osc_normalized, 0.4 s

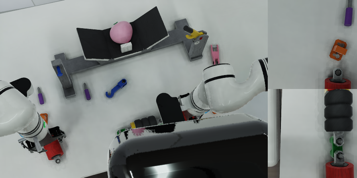R 256 -137 28, 15 2 -99, 99 6 15, 54. L 259 242 41, -1 1 -100, 22 -97 -1, 54. Camera 16 71 922, 36 -9 -93, -24 -97 0

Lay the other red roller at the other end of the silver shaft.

[0.000, 0.000, 0.000, 0.000, 0.000, 0.000, -1.00, 0.001, 0.001, -0.054, 0.000, 0.000, 0.000, -1.00]
